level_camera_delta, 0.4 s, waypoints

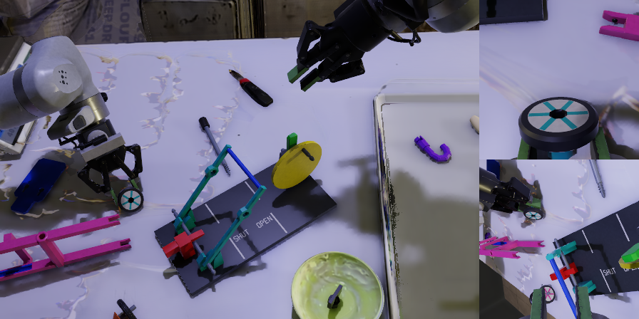R 52 567 627, -71 70 -3, 71 71 -1, 23. L -317 827 585, 30 80 -52, -86 -1 -51, 42. Camera 846, -7 78 63, 100 9 0

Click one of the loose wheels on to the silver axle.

R500500500500500500501 L501499502500499499495
